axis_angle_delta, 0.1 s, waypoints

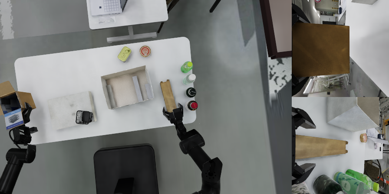R 471 -414 54, 76 12 -64, 15 -99 0, 91. L 579 506 171, 93 27 -26, -28 96 0, 104. Camera 470 -233 1366, 6 -2 -100, -11 -99 1

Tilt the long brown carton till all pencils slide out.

right position: 0.1 -0.3 -0.8; rotation: 0.20 0.94 -0.28 0.2; gripper: 9.2
left position: 0.0 -0.1 0.0; rotation: -0.39 -0.38 -0.84 0.9; gripper: 6.3
